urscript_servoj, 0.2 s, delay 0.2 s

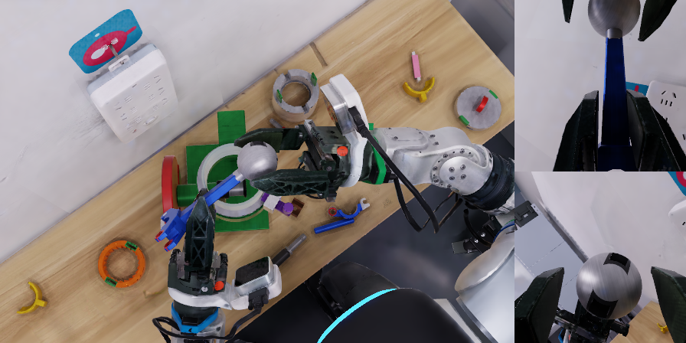R joints -19 -42 1 -36 100 27 7, 252 -32 376, 49 82 29, 74 -22 -63, 62. L joints -3 8 -1 -31 73 -32 13, 252 37 349, 61 -59 52, 43 -30 -85, 17. Camera 127 59 1050, 17 -12 -98, -60 -80 0
servoj([-0.3292, -0.7347, 0.0216, -0.6337, 1.7371, 0.4656, 0.1207]) # right
rq_move(55) # right
servoj([-0.0577, 0.1456, -0.0160, -0.5434, 1.2784, -0.5595, 0.2304]) # left
rq_move(201) # left

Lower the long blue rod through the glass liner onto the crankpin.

servoj([-0.3333, -0.7241, 0.0287, -0.6381, 1.7348, 0.4678, 0.1020]) # right
rq_move(159) # right
servoj([-0.0573, 0.1460, -0.0160, -0.5440, 1.2782, -0.5593, 0.2296]) # left
rq_move(245) # left
